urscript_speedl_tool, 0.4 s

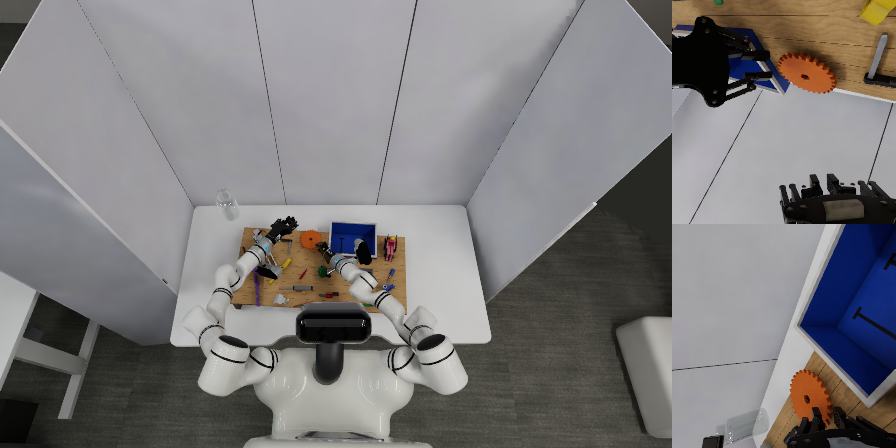R -35 1375 658, -46 59 67, 34 81 -48, 20. L -145 1281 725, 53 24 82, -80 47 38, 15. Camera 1510, 2 87 48, 100 -2 0

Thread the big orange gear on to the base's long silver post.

speedl(in_tool([-0.002, 0.018, 0.039, 0.00, 0.00, 0.00]), a=5) # right
rq_move(174) # right
speedl(in_tool([0.000, 0.000, 0.000, 0.00, 0.00, 0.00]), a=5) # left
rq_move(195) # left
